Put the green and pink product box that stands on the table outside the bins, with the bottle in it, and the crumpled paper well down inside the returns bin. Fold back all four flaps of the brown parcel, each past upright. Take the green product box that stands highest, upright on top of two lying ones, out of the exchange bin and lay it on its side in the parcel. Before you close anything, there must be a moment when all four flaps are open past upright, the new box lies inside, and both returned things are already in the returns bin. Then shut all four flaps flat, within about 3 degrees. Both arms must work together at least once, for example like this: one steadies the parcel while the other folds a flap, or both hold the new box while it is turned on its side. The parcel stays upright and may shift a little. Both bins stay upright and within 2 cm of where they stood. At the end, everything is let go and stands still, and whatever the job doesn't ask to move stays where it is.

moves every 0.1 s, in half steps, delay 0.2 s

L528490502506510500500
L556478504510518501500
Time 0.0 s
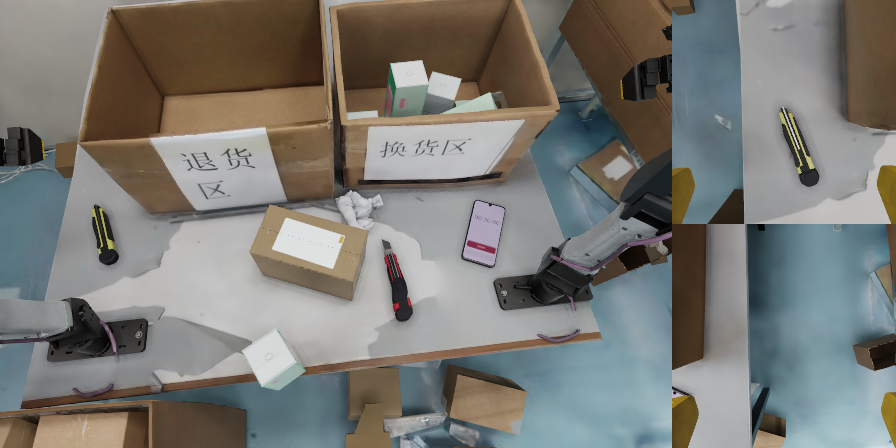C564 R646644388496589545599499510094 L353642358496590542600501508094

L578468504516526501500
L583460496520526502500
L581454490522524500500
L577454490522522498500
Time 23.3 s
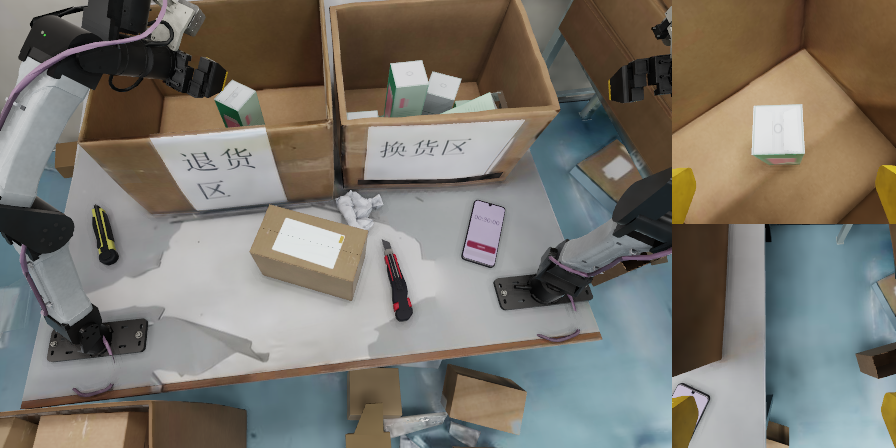C564 R636639384496586551599498511094 L437630396536571561585503447093

R452472474516504501500 L517462439512522501500
R450474472518504501500 L522466444512526501500
R446480472518502503500 L524480444512528503500
R432484467517498507500 L529490436510534507500
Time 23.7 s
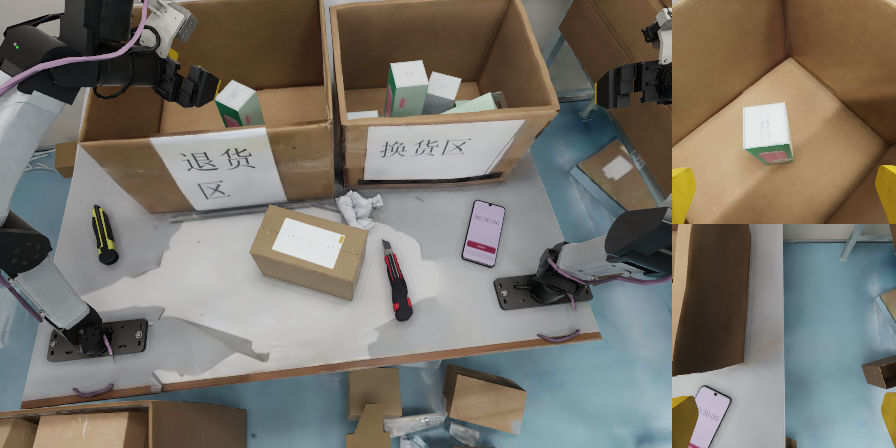C564 R626635379495581558599498511094 L438624388541566562579507440093

R452482474518500505500 L524490444508528505500
R449486484516492505494 L526482444510530503500
R438496493512486505494 L527486440512532505500
R422502498510478505500 L529490432512536507500
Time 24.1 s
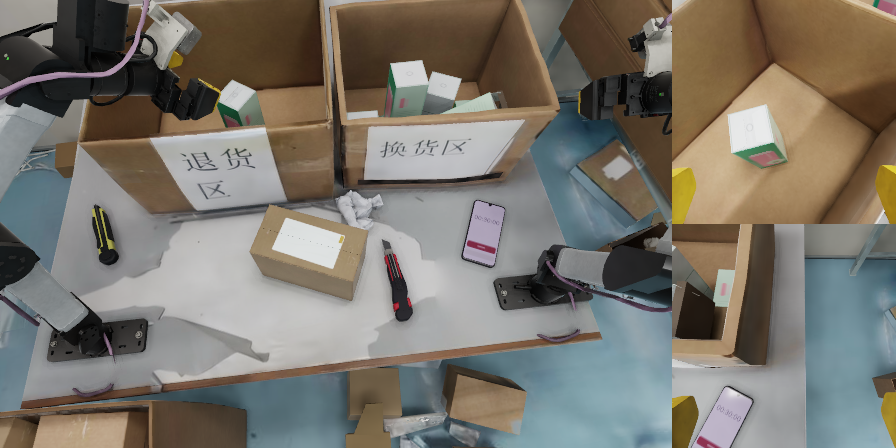C564 R616633373491577564599499515093 L440622381547565560571513430093

R418504502508474503495 L534488424514540507500
R421504506508472501495 L534488422513542509500
R437504511506478500500 L529488430512538507500
R437508509506476500494 L527492432514538507500
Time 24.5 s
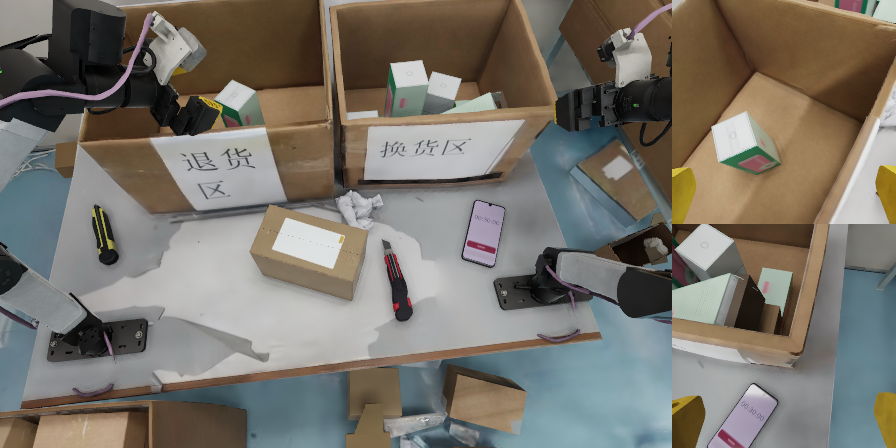C564 R602634371479575562595501531086 L444622373554563556558520421093

R431510505506474500494 L525496432513538509500
R434510503504474500500 L523498436513536509500
R432508497506474500494 L523494438515538509500
R430506493506474500494 L519498437517538509500
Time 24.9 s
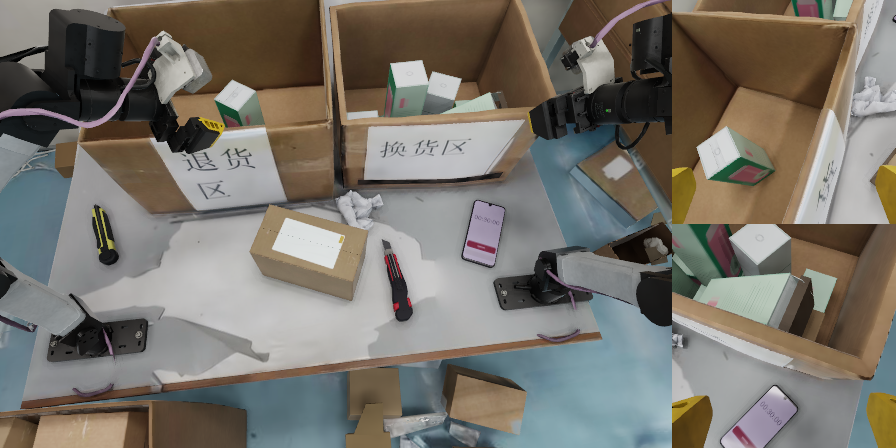C564 R590637371468576557588502548080 L448621365560562550543528414093

R431510491504474500500 L517498441515536509500
R431510485504474500495 L517498441517536507500
R429510483504474500495 L514498443519536508500
R431512481504474500500 L514502445517534507500
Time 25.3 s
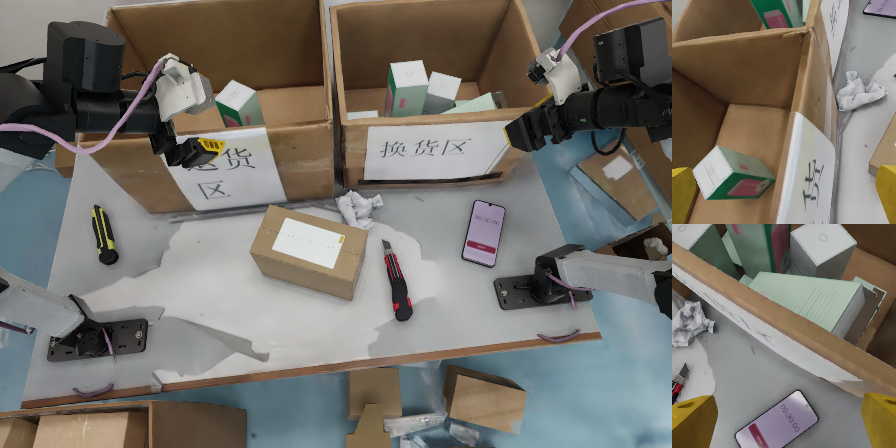C564 R578639367458576550578502563073 L451621358565561545527537411093

R432514475504476500494 L514500447519534508500
R432514471504476500494 L512498449519536508500
R432516467504474502500 L512500451519536508500
R432520471504476502495 L510502451519534508500
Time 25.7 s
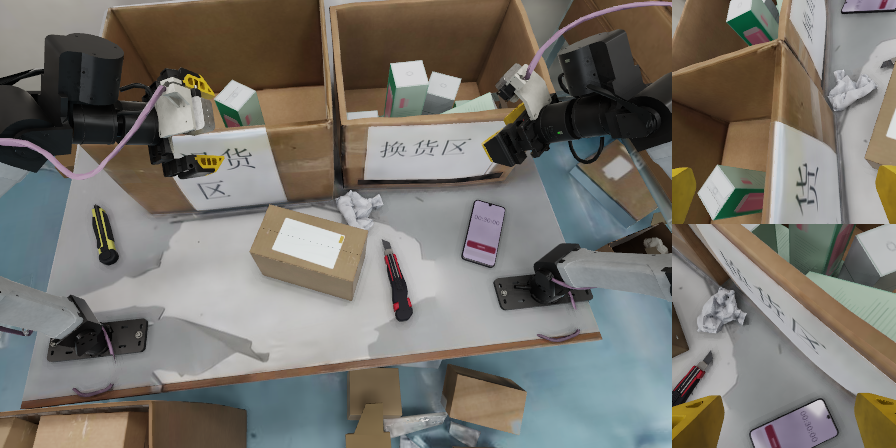C564 R566642361451577541565501576066 L452621352569560541512547413093

R428526474504476502495 L510504451519534508500
R424528474504476502500 L508504448519534508500
R443518488506484502500 L507500458516528505500
R444524496506488502500 L505500458516528505500
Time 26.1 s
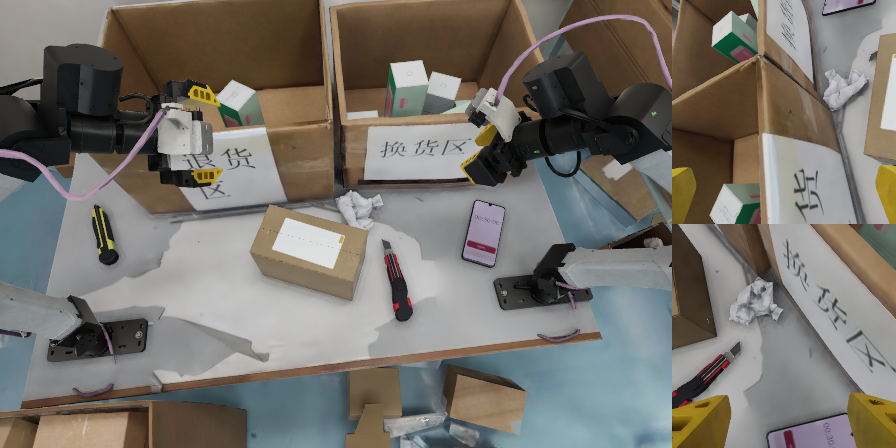C564 R555646353445578530550502586060 L453622348572559538497557418093

R438530501506488502500 L505502458516528505500
R426544498504484502500 L505506454517530507500
R440534501504488502500 L505504460512526505500
R443536510506490504500 L505504460514526505500
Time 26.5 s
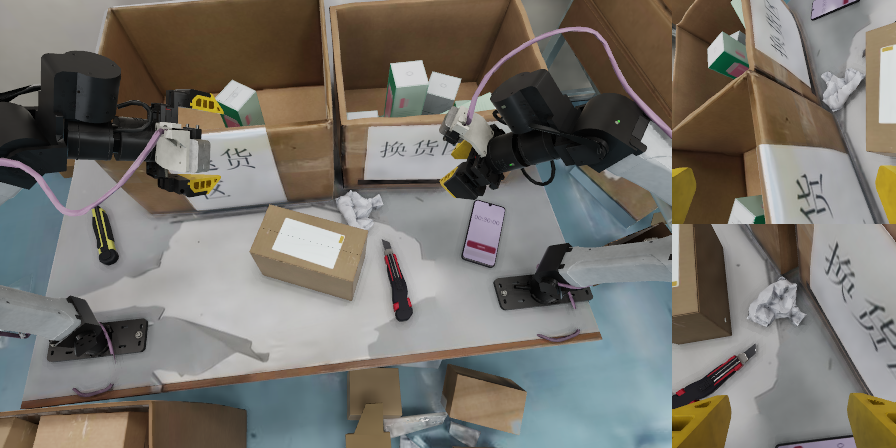C564 R547652350444579524541501591060 L454622344574557535486564424093

R443538516506490504500 L505506460516528505500
R435554517506490502500 L503510454517530507500
R447542514504490502500 L503504460512526505500
R449544512506490504500 L503504460514526505500
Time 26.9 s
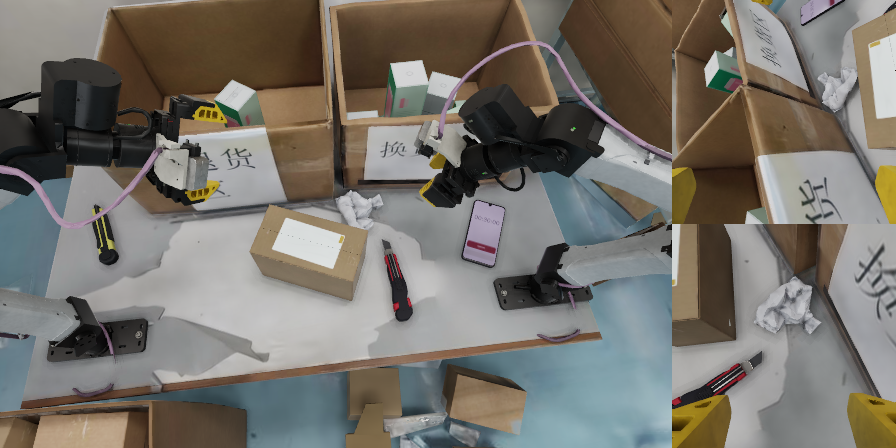C564 R539660351445581521537501593060 L454623341576557532476570433093

R451546514506488506500 L503506458516528505500
R445564514504486504500 L503508454518532505500
R453552508504488502500 L501506460512526505500
R456552505504488504500 L501504460514526505500
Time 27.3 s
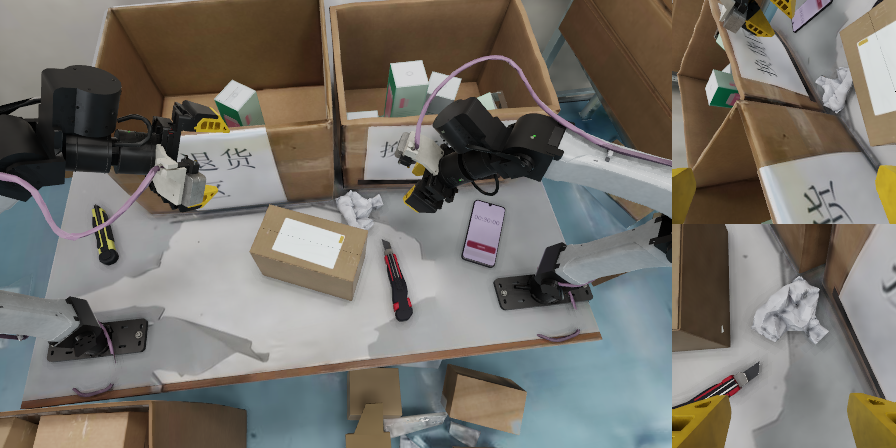C564 R533670353446582519533501594060 L455624338577556529467575443093

R456552503506488506500 L503506458514528505500
R456568503504486504500 L504510452517530507500
R464556503502488504500 L501508460512526507500
R466554499502488504500 L501508460512526507500
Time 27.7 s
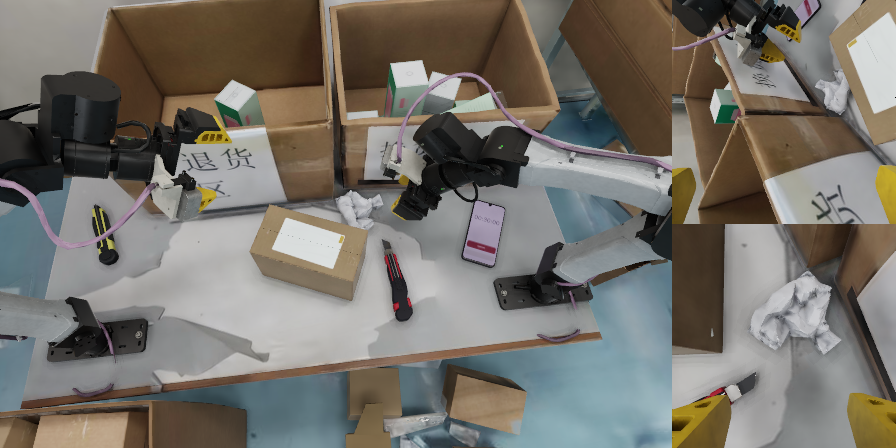C564 R529681354447583516530500596060 L455625335579556526459579454093

R468548498504488506500 L499508462512526507500
R470554496504488506500 L499510460512526507500
R474554494502488504500 L497512458510524507500
R476540496502488504500 L495512462506520506500
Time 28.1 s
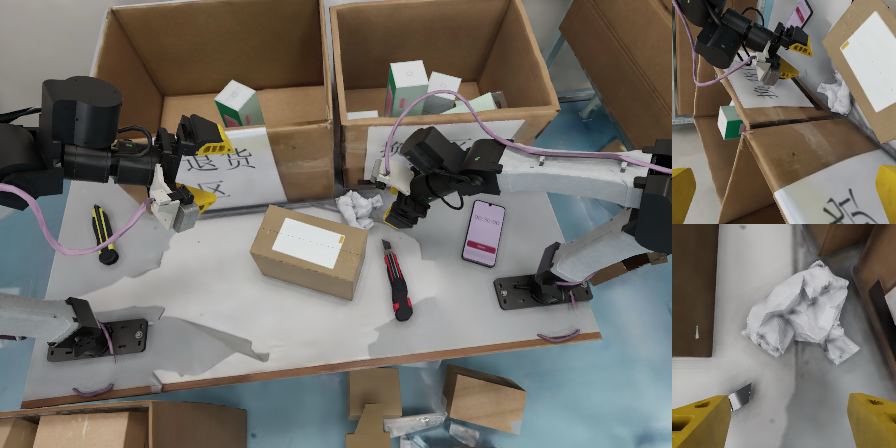C564 R526691354448584513526501597060 L456625332580555523453582466093

R476518498504490506500 L497514458509524509500
R482504497504492506500 L498514454513528509500
R486500495504494506500 L498516452513530511500
R490502493502494504500 L493516459507524509500
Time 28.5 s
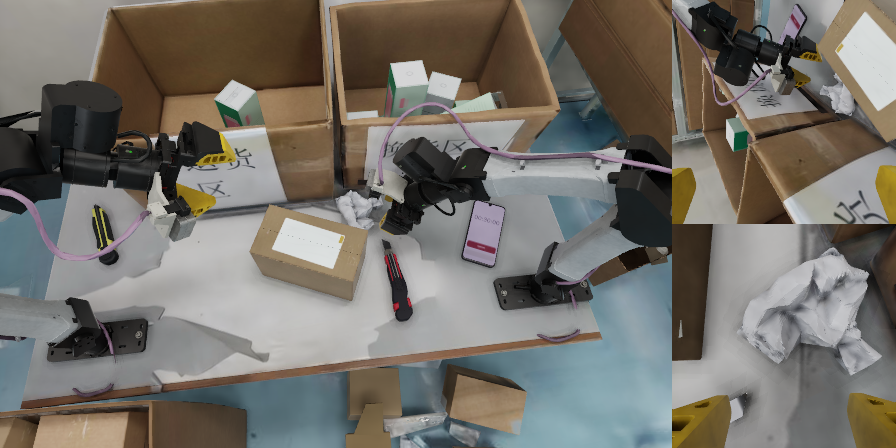C564 R524697354448585512523501597060 L456625330581555521449583477093

R492502493502494504500 L493516461507522509500
R494502494 L493518459507524511500
R494502494 L493518455509526511500
R494502494 L493518455509526511500
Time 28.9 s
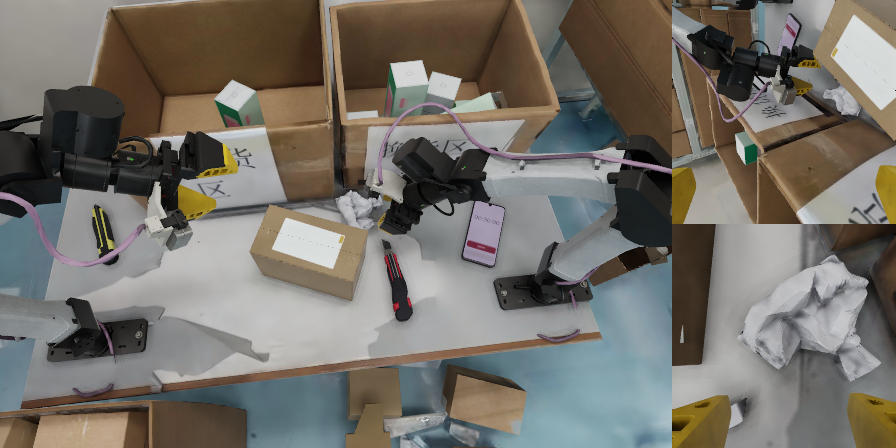C564 R523697354447584512523500597060 L456626327581555518446583489093

R494502496 L491518461505520510500
R494502496 L491516465499514510500
R494502494 L490516471495510508500
R494502494 L490514473493508508500
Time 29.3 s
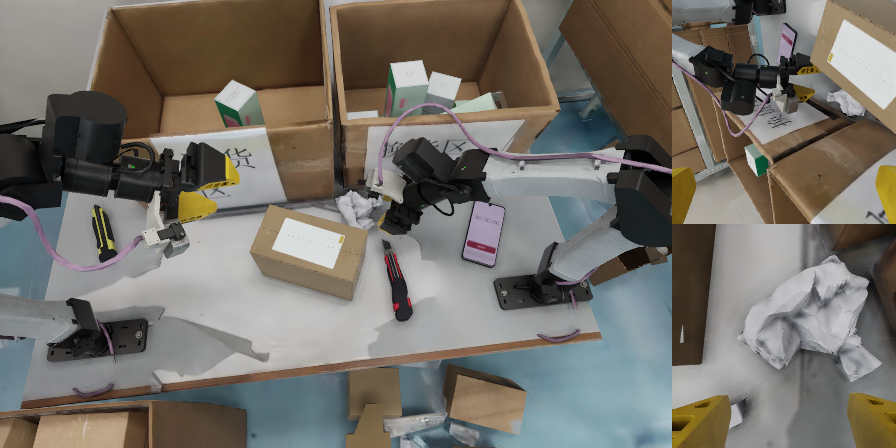C564 R523697354447584512522500597060 L457627325581556515443582501093

R494502494 L490512475492506505500
R494502496 L490514475492506505500
R494502496 L490512475492506505500
R494502496 L490512475492506505500
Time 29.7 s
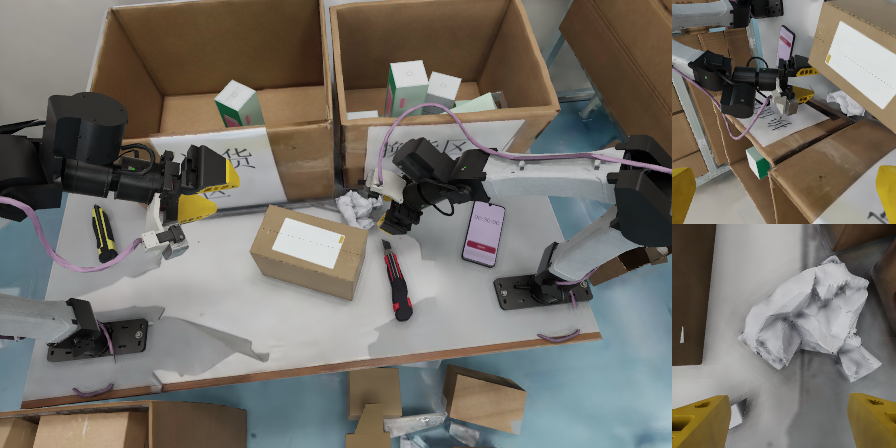C564 R523697354447584512522500597060 L457627324581557515442582503093

R494502494 L490512475492506505500
R494502494 L490512475492506505500
R496502496 L490512475490506505500
R496502496 L490512475490506505500
R496502496 L490512475490506505500
R496502496 L490512475492506505500
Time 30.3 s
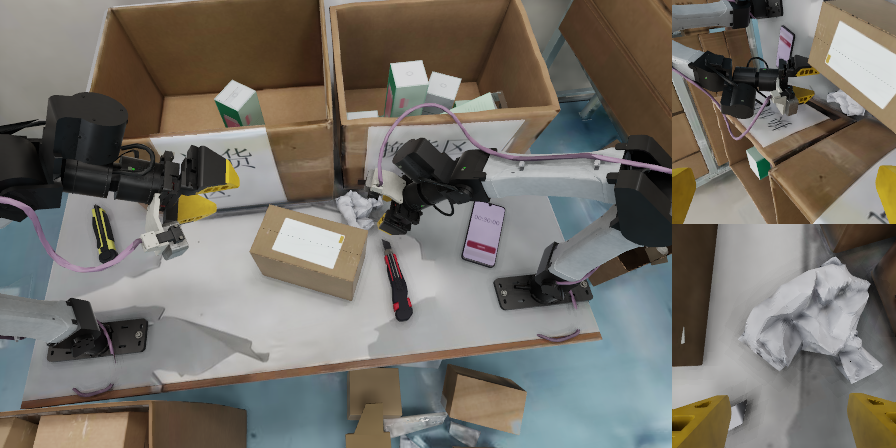C564 R523697354446584512522500598060 L457627324581557514442582503093

R496502496 L490512475492504505500
R498502496 L492510479492504505500
R498502496 L493510481492504505500
L493512483492504505500
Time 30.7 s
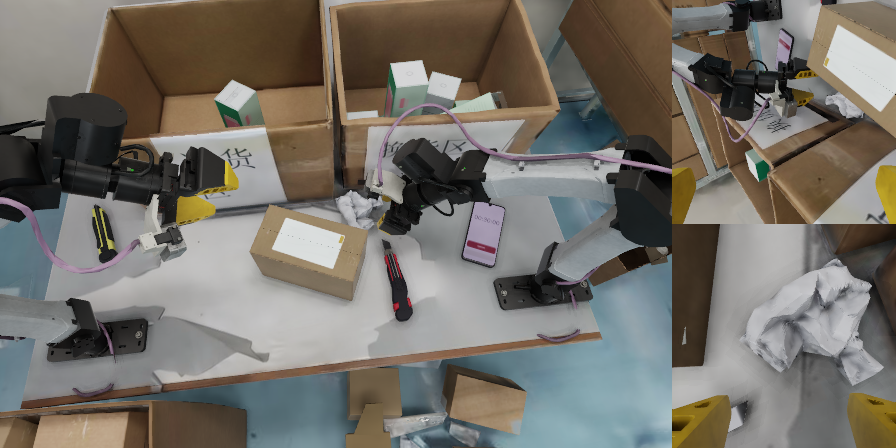C564 R523697354446583512521500598060 L456627324581557513442582503093

L495510484494502504500
L495508484494502504500
L495508486494502504500
L495508486494502504500
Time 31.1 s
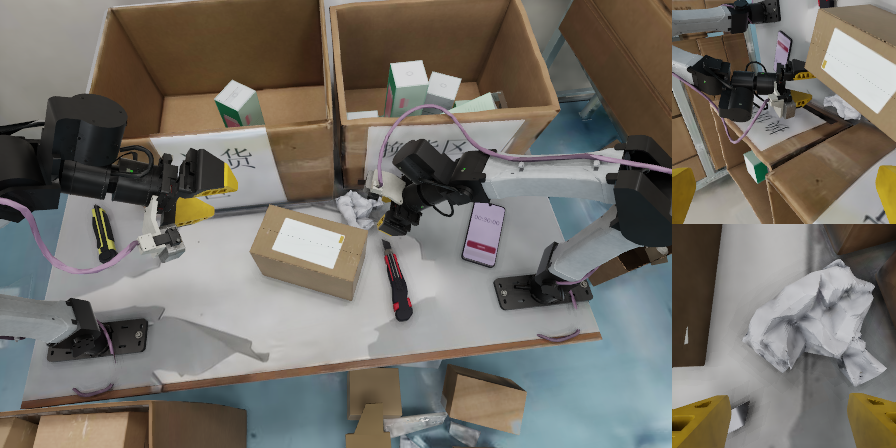C564 R522697353446583511521500598060 L456627323581558513442581503093

L495508486494502504500
R492512499494514500500 L495508486494502504500
R484524499490528499500 L495508486494502504500
R478534500484540499500 L495508486494502504500
R479538506484550499500 L495506488494502504500
R479536514484554499504 L497504492
R477532516486556501500 L496502494
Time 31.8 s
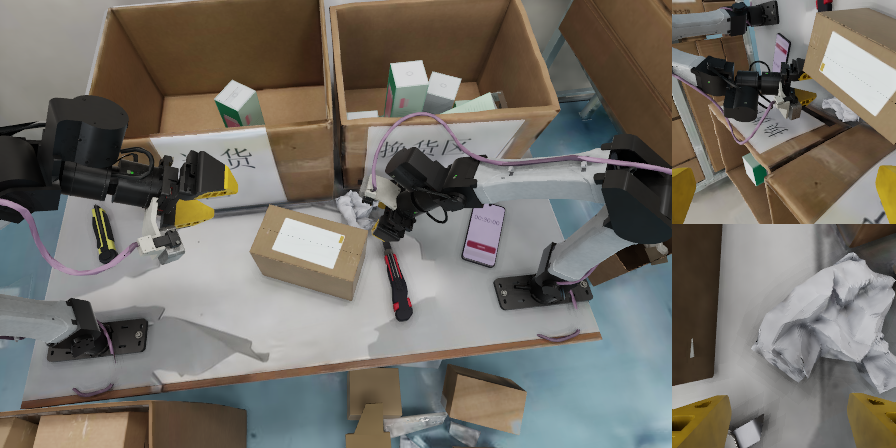C564 R520701351447584511528505596060 L456628322580558512441581502093

R477530518492544501500 L498500496
R476522522496534504500
R478506522502524506500
R480502523504518506500
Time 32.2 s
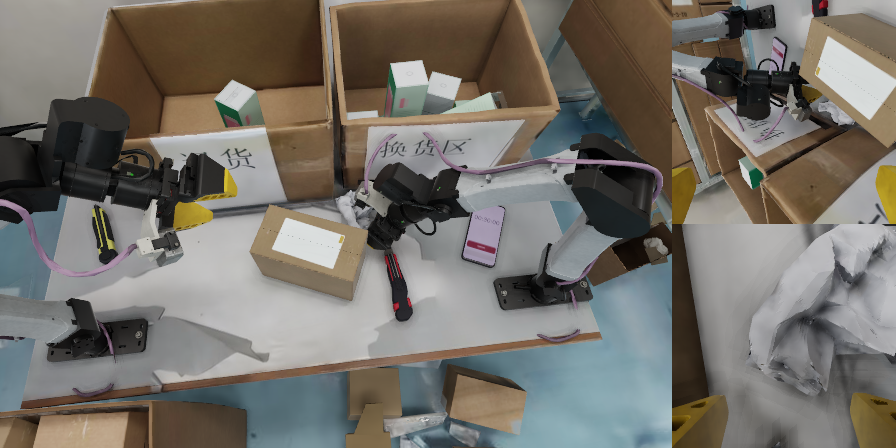C564 R518709350452587513546512588063 L455628322580559511440580502093

R480502521506512504500
R483508519504510504500
R485510517504508502500
R485508515504508502500
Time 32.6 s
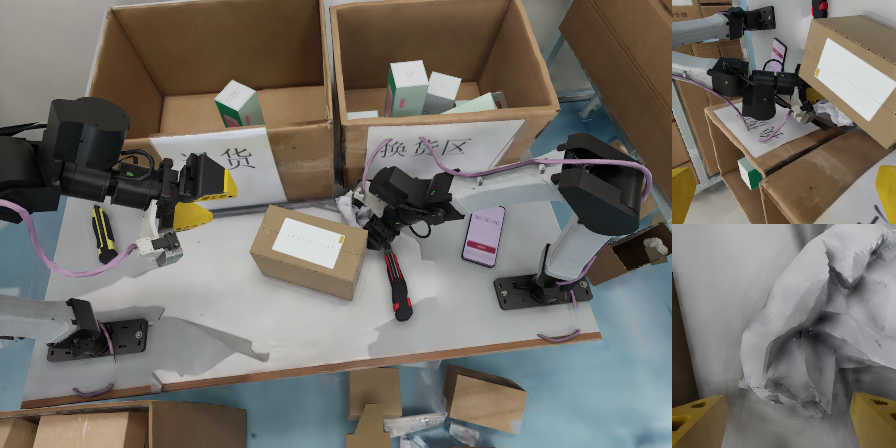C564 R516712351452586515551513585063 L455629321580560510440580501093

R485508515504508502500
R487506515504508502500
R489502515504508502500
R491498513504506502500
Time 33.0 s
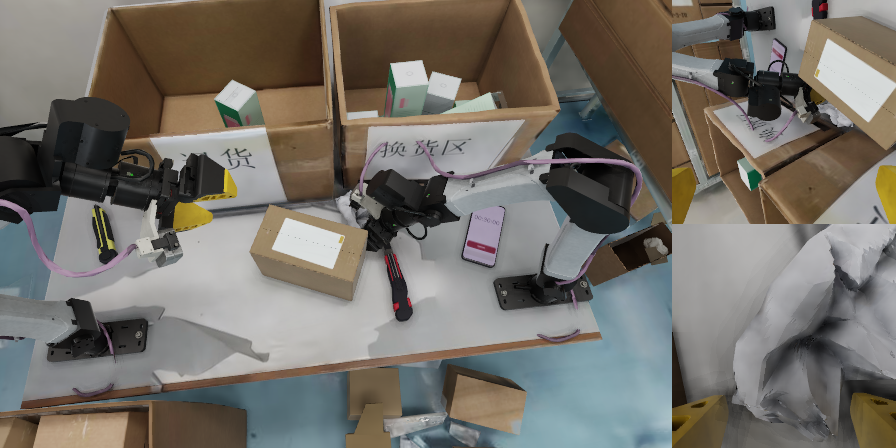C564 R515714351452586515551514585063 L455629321580560510440580501093

R495496514504506500495
R495498512504506500495
R495498512504506500494
R495496512504506500494
